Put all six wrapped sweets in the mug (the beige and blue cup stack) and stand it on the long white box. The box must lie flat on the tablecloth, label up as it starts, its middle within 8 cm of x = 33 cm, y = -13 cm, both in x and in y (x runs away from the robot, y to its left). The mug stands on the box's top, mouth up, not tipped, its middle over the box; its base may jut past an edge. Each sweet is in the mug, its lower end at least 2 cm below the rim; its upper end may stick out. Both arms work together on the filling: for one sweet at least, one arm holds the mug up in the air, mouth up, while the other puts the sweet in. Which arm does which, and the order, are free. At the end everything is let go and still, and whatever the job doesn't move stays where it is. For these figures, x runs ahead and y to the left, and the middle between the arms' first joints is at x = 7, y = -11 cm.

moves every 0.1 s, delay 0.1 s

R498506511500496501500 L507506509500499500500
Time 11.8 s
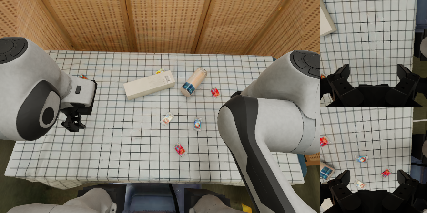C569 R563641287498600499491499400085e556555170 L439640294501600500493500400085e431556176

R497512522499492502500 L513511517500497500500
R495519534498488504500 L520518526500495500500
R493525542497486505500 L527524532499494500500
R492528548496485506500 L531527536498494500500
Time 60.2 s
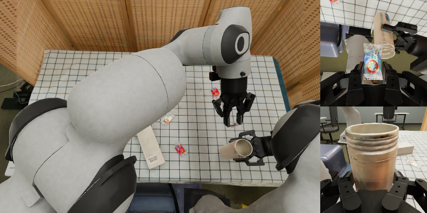C569 R575677267405530490490500599063e572561248 L567638283518565426598498522033e470568252

L522492472483500495490
L518491475486501495490
L517489476487500495490
L514487479489501496490
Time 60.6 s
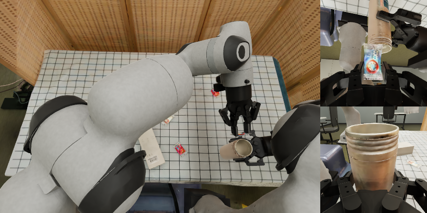C569 R575677267405530490490500599063e572561248 L572641277519556420597500524033e472571255

L513487480490501496490
L512488482491501495490
L512487483491501495490
L511488484491501495490
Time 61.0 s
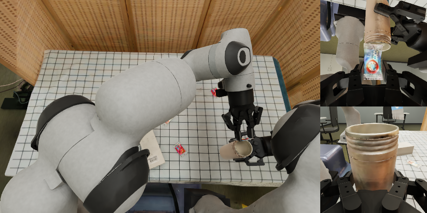C569 R575677267405530490490500599063e572561248 L575642274520552417597502524033e474573256

L511488484492500495490
L511488484492500495490
L511488484492500495490
L509487486493500496490
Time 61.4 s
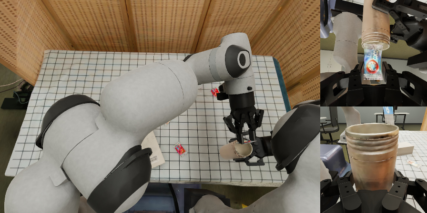C569 R575677267405530490490500599063e572561248 L577643272521549415597502525033e474574256

L507487488495501496490
L506486489496501496490
L505486490496501495490
L505486490496501495490
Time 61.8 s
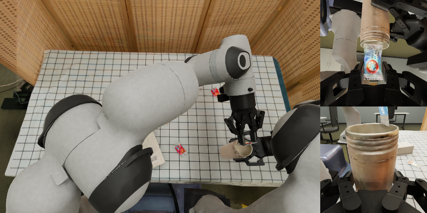C569 R576677267405530490490500599063e572561248 L577643271521548415597503525033e475574257

L505486491496501495490
L504488492496501496490
L501491495497501497490
L498493498498501498490
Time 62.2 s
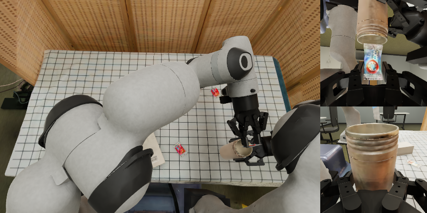C569 R576677267405530490490500599063e572561248 L579641268522545413597501525033e475574256

L496496501
L496497501
L497498501
hold
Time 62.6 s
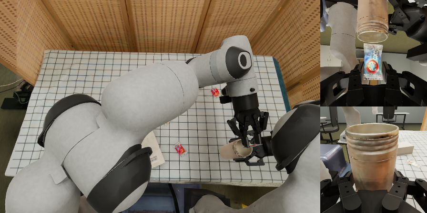C569 R576677267405530490490500599063e572561248 L578640269522543413597500525033e474574257

hold
hold
hold
hold
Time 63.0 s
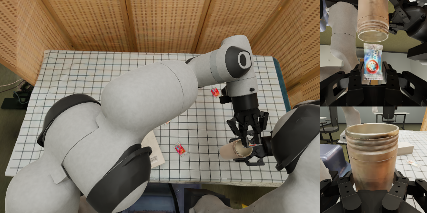C569 R576677267405530490490500599063e572561248 L578640268522543412597500524033e474574257

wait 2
L499506499
L498512498
L498517498
L498522498
L499526500
L501528501
L502529503
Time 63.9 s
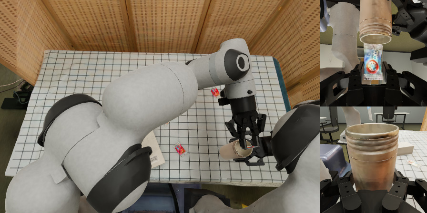C569 R576677267405530490490500599063e572561248 L577643267521542412597500523033e475574257

L502530503
L502525503
L502520503503499500490
L502515503503499500535
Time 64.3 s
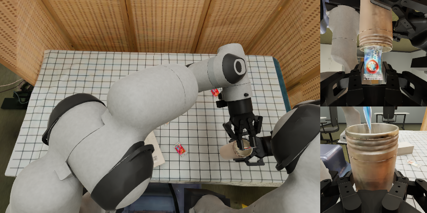C569 R576677267405530490490500599063e572561248 L577647267521541411597500524033e475576258

L502512503503499500535
L502510503503499501535
L502509503503499501528
L499495502503501500520
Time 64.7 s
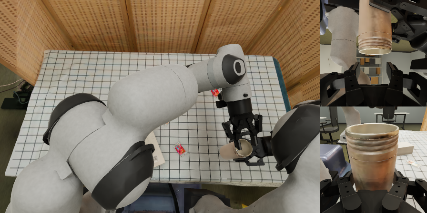C569 R575677267405530490490500599063e572561248 L578648268522542412597500524057e475576258

L497482502503502499511
L487479503506508494500
L476479503508514490500
L466486504509519487500
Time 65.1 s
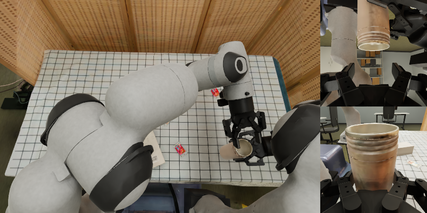C569 R575677267405530490490500599063e572561248 L576643268520544412598494519068e474574257

L460493505509521485500
L459498505509522484500
L459501505508522484500
L459501503508522484500
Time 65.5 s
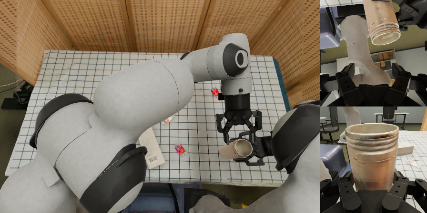C569 R575677267405530490490500599063e572561248 L566642270510549414597477498068e472572256

L459501501508522484500
L458500500509522484500
L457500499509522484500
L457499499509522484500
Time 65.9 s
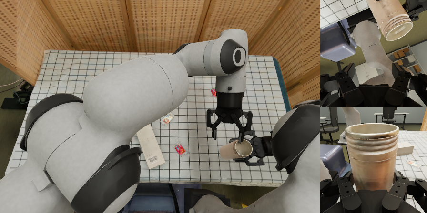C569 R575677267405530490490500599063e572561248 L556642272501555417589461475068e469569255

L456499499509522484500
L456499499509522485500
L456500499509522485500
L458503498509522484500
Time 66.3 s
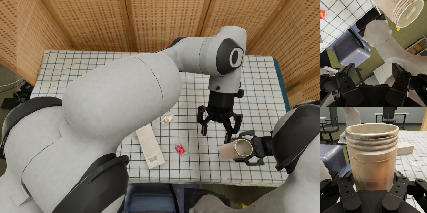C569 R575677267405530490490500599063e572561248 L546642273493563422573451454068e465564251

L461506498509522484500
L466513499510522483500
L471518499510521483500
L476524499511521483500
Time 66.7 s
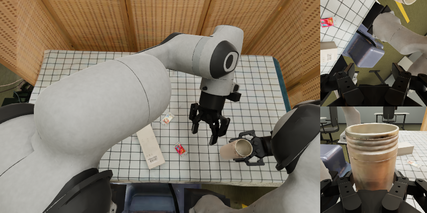C569 R575677267405530490490500599063e572561248 L537643273488569429552443436068e461560246

L479527499511521483500
L482531499511521483500
L484533499511522483500
L486535499511522483500
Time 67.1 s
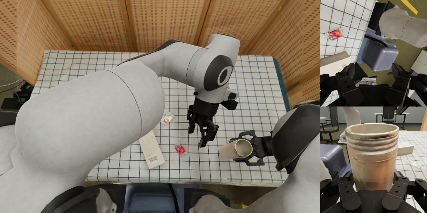C569 R575677267405530490490500599063e572561248 L533651274487577438527442423068e458557241

L487536499511522483500
L488537500511522484500
L488536500511521484500
L488536500511521484500
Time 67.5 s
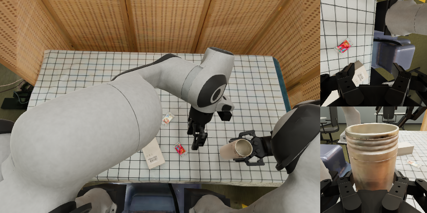C569 R575677267405530490490500599063e572561248 L532661274489584447500447415068e456555238

L488536500511522483500
L488535501511522483500
L488535501511522483500
L488535501511522484500
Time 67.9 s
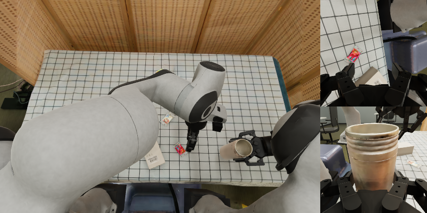C569 R575677267405530490490500599063e572561248 L531672274495590456473456414068e455554236

L489534501511522484500
L490534500511521483500
L490534499510521483500
L491533498510521482500
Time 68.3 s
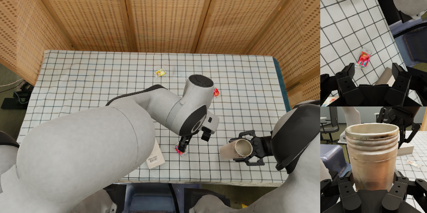C569 R575677267405530490490500599063e572561248 L529683275501594465448471420068e455553235

L491533498509521482500
L492535499509520482500
L493538499509520483500
L495530500507514488500
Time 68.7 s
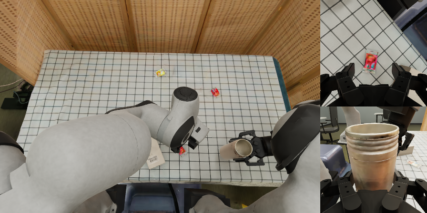C569 R575677267405530490490500599063e572561248 L528692275512595472428488432068e455554235

L496531499505511491500
L499529500504508493500
L501528501503507493500
L501527501502504495500
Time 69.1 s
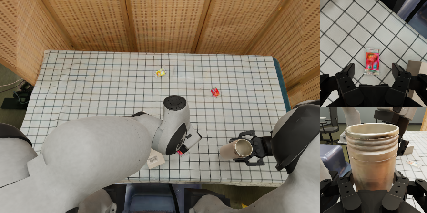C569 R575677267405530490490500599063e572561248 L526700274516595475420497439068e456555238

L501524501501502497500
L501521501
L502516501
L503514501
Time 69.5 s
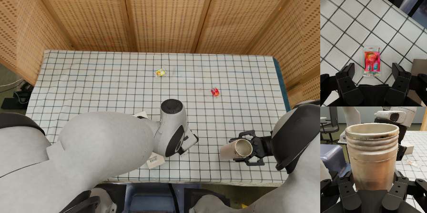C569 R575677267405530490490500599063e572561248 L526705274517595475419499441068e458557242

L504513501
L504513502
L504514502
L504513502
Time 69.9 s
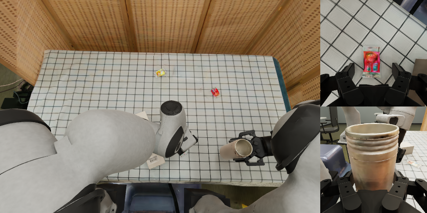C569 R575677267405530490490500599063e572561248 L526707274517595475419499441068e459558244

L504511502
L505508502
L505506503
L505505503
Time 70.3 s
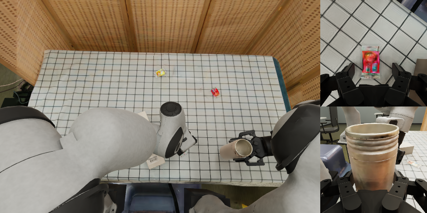C569 R575677267405530490490500599063e572561248 L525709274516595475419498441068e460559245

L505504503
L504504502
L503504501
L502502500
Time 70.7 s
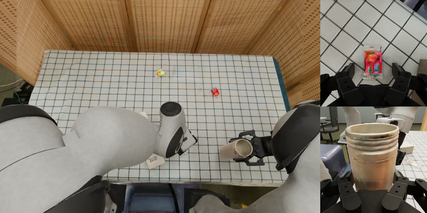C569 R575677267405530490490500599063e572561248 L526710274518595475419500441068e460560246

hold
hold
hold
hold
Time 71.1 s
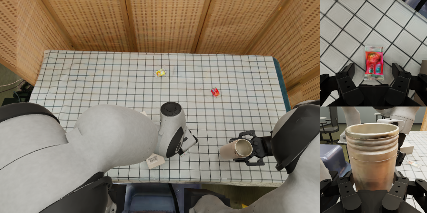C569 R575677267405530490490500599063e572561248 L527710274518595475419500441068e461560247

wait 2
L499499500500500500460
L498499500500500500460
L498499499500500500460
L498499499500500500460
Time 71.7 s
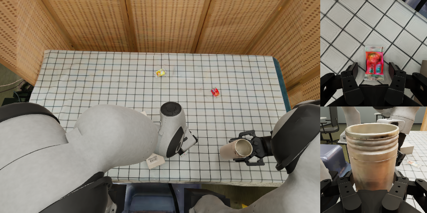C569 R575677267405530490490500599063e572561248 L527710274518595475419500441047e461560247

L498499499500500500460
L498500498500500500461
L498487498500499501465
L499473498499498502466
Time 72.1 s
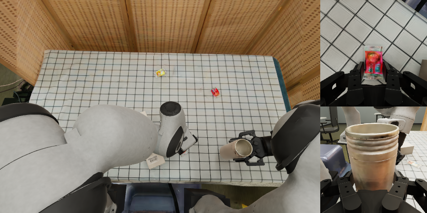C569 R575677267405530490490500599063e572561248 L527710275519595475420500441034e460559245

L502461497497492507466
L504452496494486512490
L506452497493482516490
L507455499493480519490
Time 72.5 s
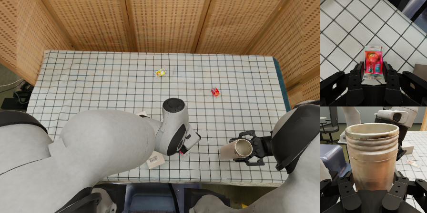C569 R575677267405530490490500599063e572561248 L529700274515595472426492433034e458557241

L507460500493479520490
L507465501492478520490
L506467502492478520490
L506468502492478521490
